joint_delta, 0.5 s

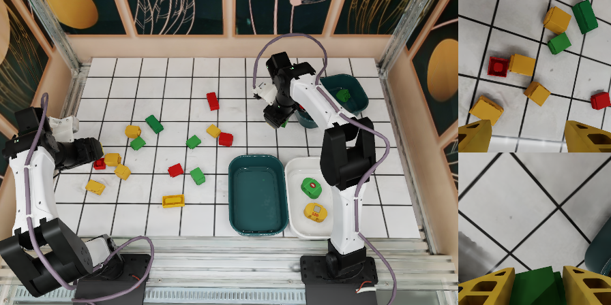R joints 21 121 107 -64 2 -30, 431 -159 108, 20 2 -98, 74 -66 13, 34. L joints 26 70 59 -57 18 6, 265 374 170, 46 -13 -88, 21 -94 25, 53. Camera -163 -23 964, 48 2 -88, 1 -100 -1

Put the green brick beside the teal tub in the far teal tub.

R400522549536534488466 L500500500500500500501
